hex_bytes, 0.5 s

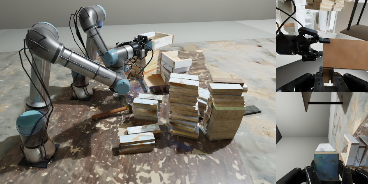R 71 364 1183, 69 0 72, -1 100 0, 55. L -8 363 1253, 63 -52 -58, 71 7 70, 19. Camera 819, 0 51 86, 100 0 0

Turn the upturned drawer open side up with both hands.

7FD80F80B800800800D6F8077FA816800895806805
